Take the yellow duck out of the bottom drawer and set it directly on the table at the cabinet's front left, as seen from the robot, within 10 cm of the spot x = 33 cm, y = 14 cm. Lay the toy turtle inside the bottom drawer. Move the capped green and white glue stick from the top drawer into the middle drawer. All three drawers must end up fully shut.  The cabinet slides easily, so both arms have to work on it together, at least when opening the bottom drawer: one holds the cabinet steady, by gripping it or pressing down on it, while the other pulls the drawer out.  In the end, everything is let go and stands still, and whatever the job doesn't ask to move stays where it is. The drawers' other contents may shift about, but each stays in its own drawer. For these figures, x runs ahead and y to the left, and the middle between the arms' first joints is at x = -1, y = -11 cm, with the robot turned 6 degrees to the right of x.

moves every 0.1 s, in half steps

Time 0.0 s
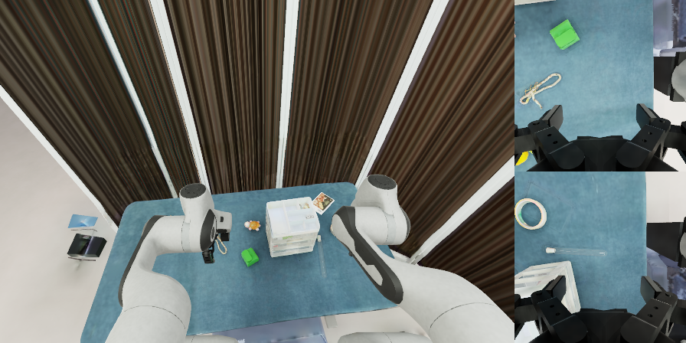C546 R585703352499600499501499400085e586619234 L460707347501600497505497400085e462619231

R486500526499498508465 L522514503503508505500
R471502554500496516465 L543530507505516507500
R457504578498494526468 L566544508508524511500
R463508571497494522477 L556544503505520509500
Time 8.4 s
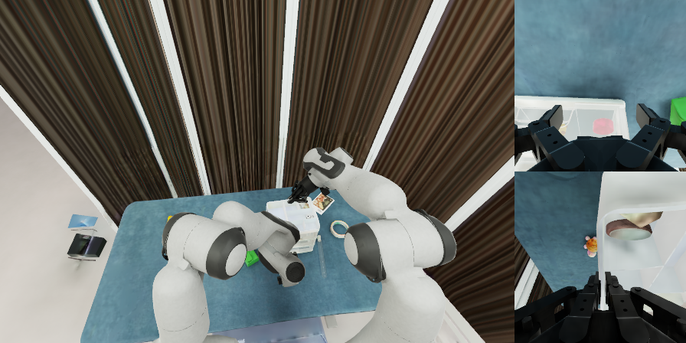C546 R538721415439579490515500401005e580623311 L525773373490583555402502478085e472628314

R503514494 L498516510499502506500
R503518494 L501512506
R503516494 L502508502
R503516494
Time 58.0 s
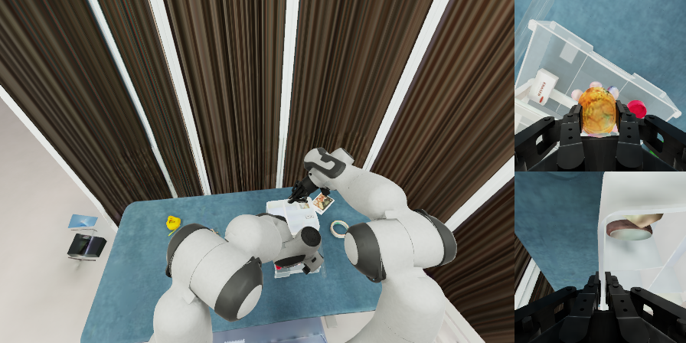C546 R538721415438578491514500401005e580623311 L542761363495598521424510436034e481620296

R501516492 L528540516
R501516492 L530536517
R501516492 L528530516
R501516492 L528530516
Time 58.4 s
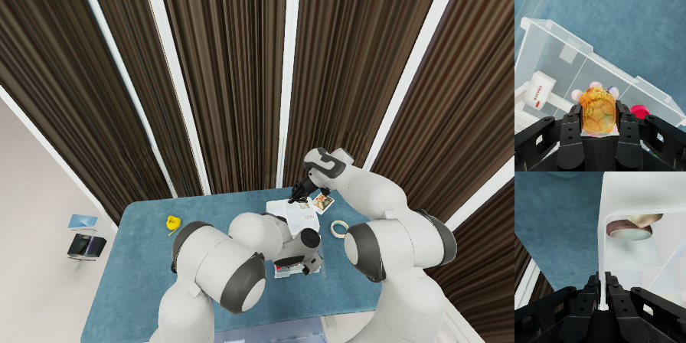C546 R538721415438578491514500401005e580623311 L542764363495598520424510436034e483622299

R501516492 L526532516
R501516492 L526530516
R501516492 L526532516
R501516492 L526532516
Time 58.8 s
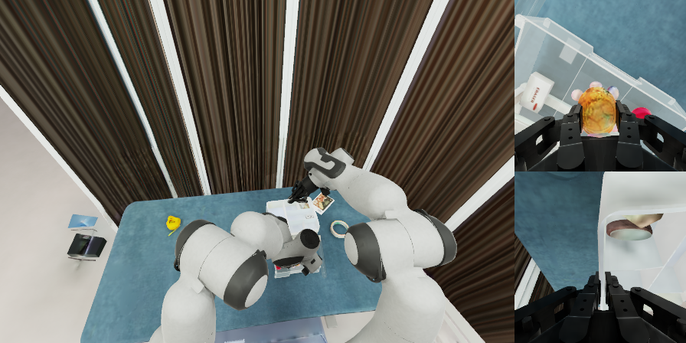C546 R538721415438578491514500401005e580623311 L542766364495598520424510436034e484623301

R501516492 L526530516
R501516492 L526526516
R501516492 L526520514
R501516492 L524516514
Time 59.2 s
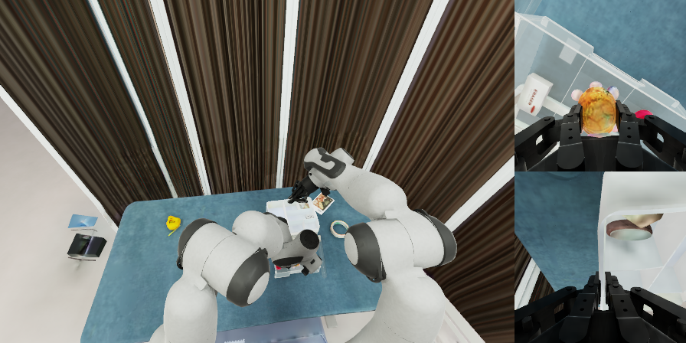C546 R538721415438578491514500401005e580623311 L542768364495598520424509436034e485624303

R501516492 L524514514
R501516492 L524514512501500496521
R501516492 L521514509501500496521
R501516492 L515512506500500498521
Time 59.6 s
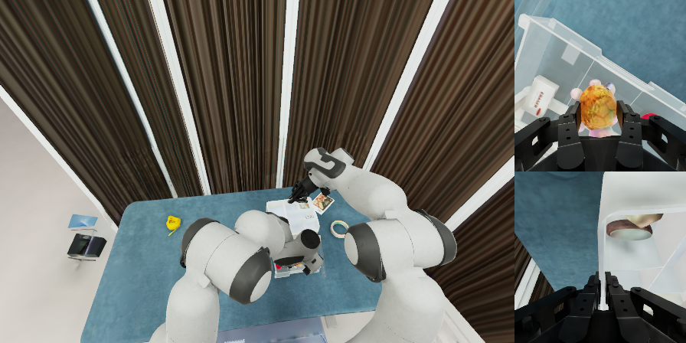C546 R538721415438578491514500401005e580623311 L544769365497598521424511436045e486625304

R501516492 L508506503500500498514
R501516492 L502502502500500500506
R501516492
R501516492 L496496499
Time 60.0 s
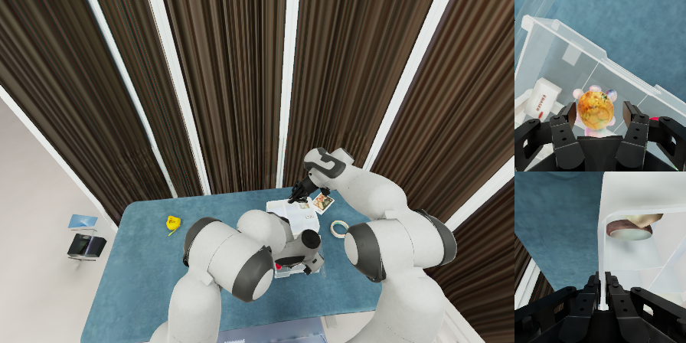C546 R538721415438578491514500401005e580623311 L545770366497598521424511436055e487626305

R501516492 L496496499
R501516492 L496496497
R501516492 L496496497
R501516492 L496496497
R501516492 L496496497
R501516492 L496496497
R501516492 L496496497
R501516492 L496496497
R501516492 L496496497
R501516492 L496496497
R501516492 L496496497
R501516492 L496496497
R501516492 L496498497
R501516492 L496498497
R501516492
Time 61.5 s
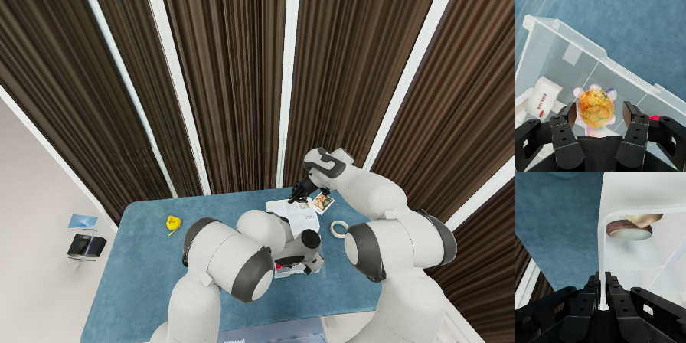C546 R538721415438578491514500401005e580623311 L545770366497598521424512436055e486626305

R501516492
R501516492
R501516492
R501516492
R501516492
R501516492 L501470494
R501516492 L504438486
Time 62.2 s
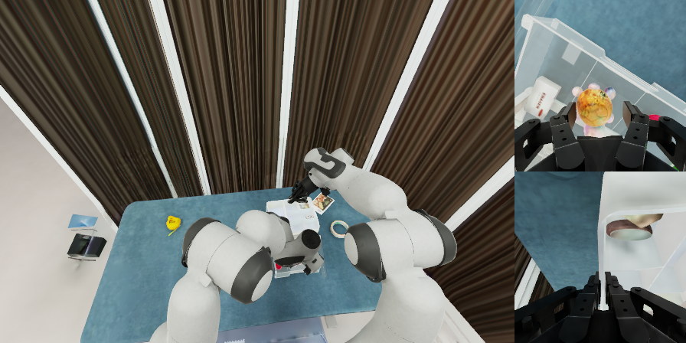C546 R538721415438578491514500401005e580623311 L545769366496598521424511436055e486625303

R501516492 L500418472500506502465
R501516492 L496408459501510504465
R501516492 L482432436504524511469
R501516492 L472456417508536515478
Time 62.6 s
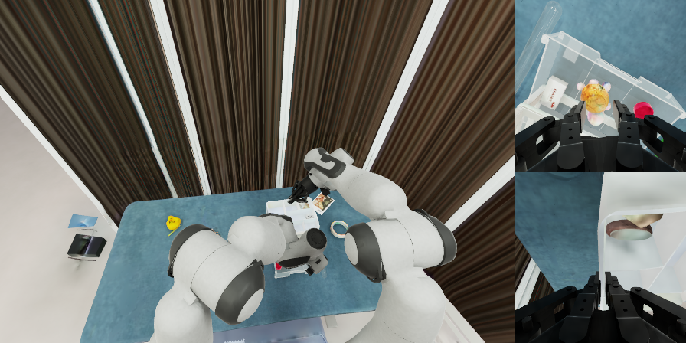C546 R538721415438578491514500401005e580623311 L545757361495597524419510442029e482619294

R501516492 L464480403507544519486
R501516492 L463490399509548522495
R501516492 L465506412510550524500
R501516492 L467518424512550524500
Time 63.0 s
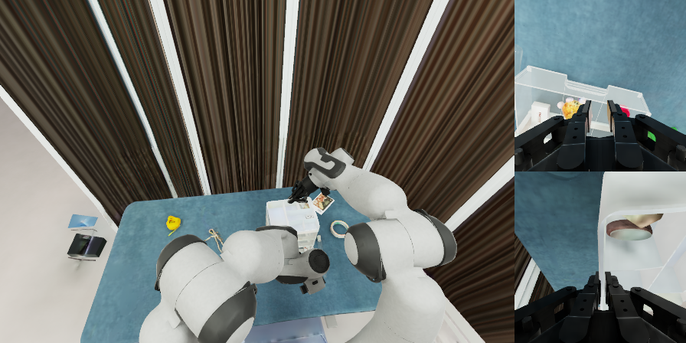C546 R538721415438578491514500401005e580623311 L540757347490595530407502463019e479616285

R501516492 L471544455511548522500
R501516492 L477568478511544520500
R501516492 L487560508506528513500
R501516492 L495552530501514506500
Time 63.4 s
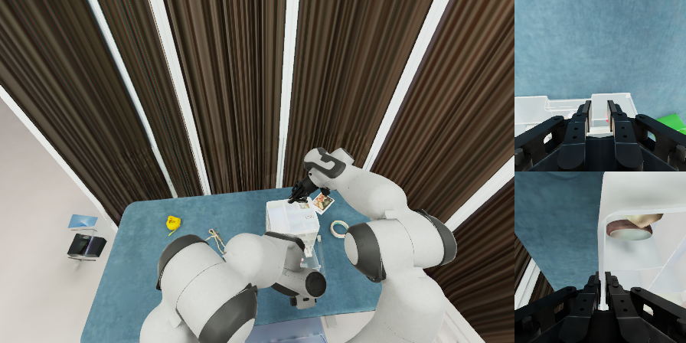C546 R538721415438578491514500401005e580623311 L535762343488591539401493484019e480616286

R501516492 L502536551500504502500
R501516492 L508524568504500499500
R501516492 L509520582510500500500
R501516492 L506520590514500500500
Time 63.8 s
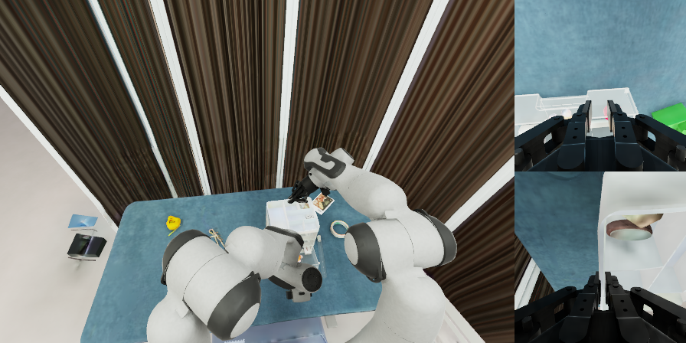C546 R538721415438578491514500401005e580623311 L532764351487589543401492486019e481618290

R501516492 L506520594518500501500
R501516492 L505522596520498501500
R501516492 L506522592518498499500
R501516492 L507524586514498498500
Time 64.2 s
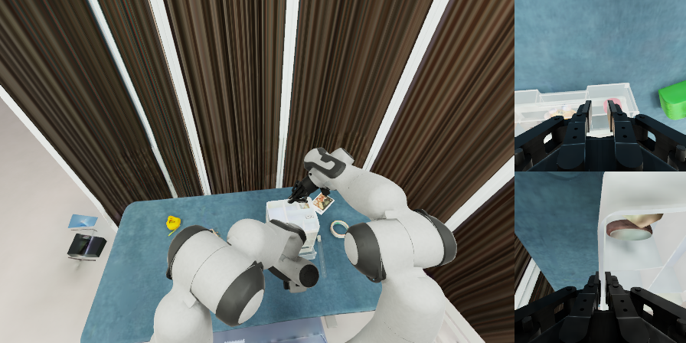C546 R538721415438578491514500401005e580623311 L531763364486584552401492486019e482620295

R501516492 L509524570508498499500
R501516492 L509524556
R501516492 L511524546
R501516492 L512524542
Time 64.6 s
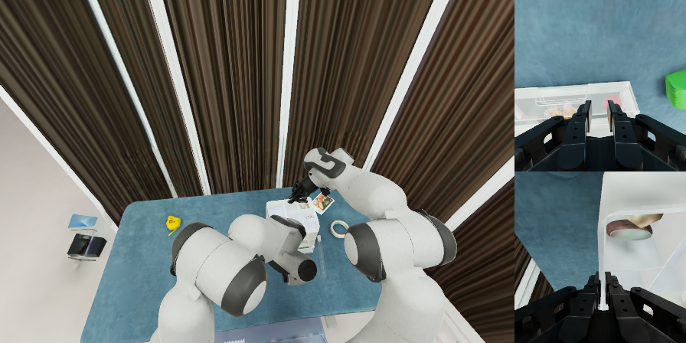C546 R538721415438578491514500401005e580623311 L530763371485582555401493485019e483621298

R501516492 L511524532
R501516492 L513524522
R501516492 L514524516
R501516492 L514524512
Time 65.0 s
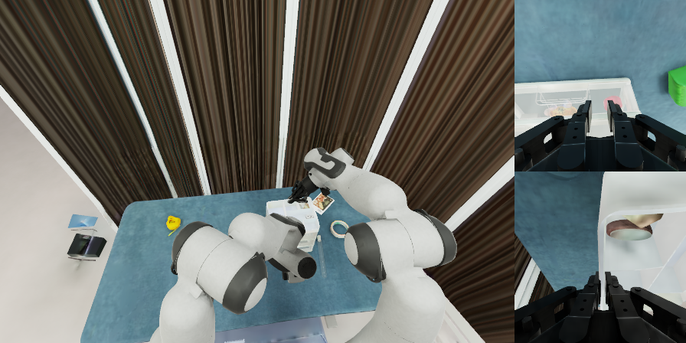C546 R538721415438578491514500401005e580623311 L530763373485582556402493484019e483622299

R501516492 L515524510
R501516492 L515524510
R501516492 L511516494
R501516492 L508508477
R501516492 L499498469497500495540
R501516492 L490488462495498491540
R501516492 L479478464496494487540
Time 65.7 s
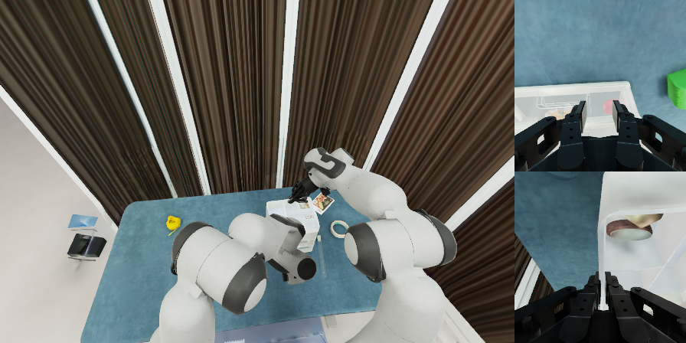C546 R538721415438578491514500401005e580623311 L530764371486582555401493484036e483621298

R501516492 L472468473497492483540
R501516492 L473470492498492486540
R501516492 L477478505500494488537
R501516492 L484488510499496492528
